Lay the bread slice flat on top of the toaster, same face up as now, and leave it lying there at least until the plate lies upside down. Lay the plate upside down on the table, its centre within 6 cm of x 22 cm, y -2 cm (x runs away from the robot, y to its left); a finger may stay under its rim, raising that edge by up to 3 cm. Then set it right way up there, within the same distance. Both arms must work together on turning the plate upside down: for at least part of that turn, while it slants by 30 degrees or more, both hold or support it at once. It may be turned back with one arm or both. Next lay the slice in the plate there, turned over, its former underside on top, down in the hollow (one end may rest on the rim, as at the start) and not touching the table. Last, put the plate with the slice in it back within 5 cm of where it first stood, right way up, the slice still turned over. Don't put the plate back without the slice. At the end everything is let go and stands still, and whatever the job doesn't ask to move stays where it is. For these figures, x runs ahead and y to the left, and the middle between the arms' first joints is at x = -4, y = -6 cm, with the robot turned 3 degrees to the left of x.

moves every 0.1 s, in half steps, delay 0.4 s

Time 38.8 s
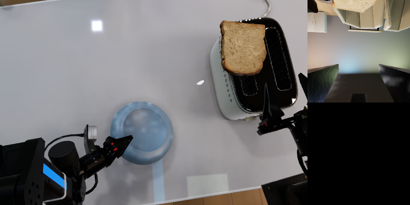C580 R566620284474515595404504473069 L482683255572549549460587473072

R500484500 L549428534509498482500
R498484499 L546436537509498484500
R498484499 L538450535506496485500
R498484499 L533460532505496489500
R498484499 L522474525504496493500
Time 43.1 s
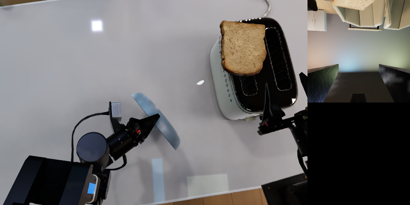C580 R565619284474514596404504473070 L504658270577525558481597483006

R500494500 L505490504
R500494500 L502488507499496498495
R500494500 L501484511494494498495
R498494499 L497482518485490502495
R498494499 L494482523476486504495
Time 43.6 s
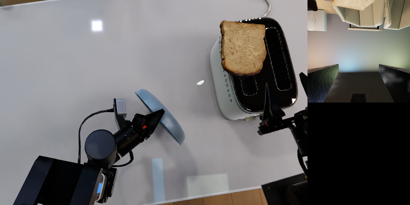C580 R566619284474514596404504473070 L507657273575525561482597483006

R500494500 L488488528465478507495
R500494500 L486494529455474506495
R498494499 L480506528450470507495
R500494500 L476516527446470508495
R500494500 L475526524445468510495
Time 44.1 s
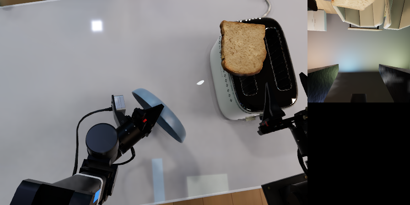C580 R566619284474514595404504473070 L506654276569534563482593470006

R500494500 L471532521444468508495
R500494500 L471538517446468508495
R498494499 L469544514444468508495
R498494499 L462554508444466509495
R500494500 L460558503442466509495
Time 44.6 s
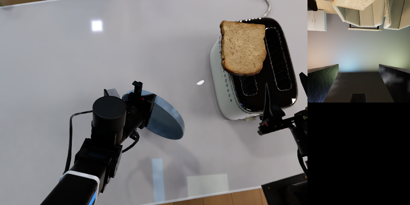C580 R566619284474514595404504473070 L501657283551563559487573433005

R502494501 L459564499442466509495
R502494501 L458566495442466507495
R500494500 L456570486442464509495
R498494499 L456572480440464508495
R498494499 L456574471440464508495
